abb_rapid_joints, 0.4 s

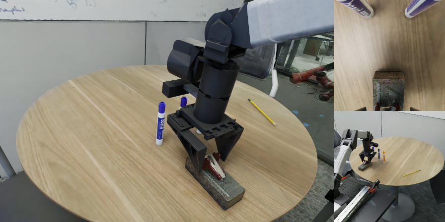R joints 17 151 129 -63 1 16, 453 149 49, 8 0 -100, 2 -100 1, 69. Camera 268 403 334, 71 -50 -51, -53 -84 8
MoveAbsJ [17.3,151.0,128.6,-63.2,1.4,16.2], vmax, fine, tool0;
g_MoveTo 68.9;

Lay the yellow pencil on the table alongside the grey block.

MoveAbsJ [16.4,143.0,127.3,-62.5,1.7,16.2], vmax, fine, tool0;
g_MoveTo 68.3;
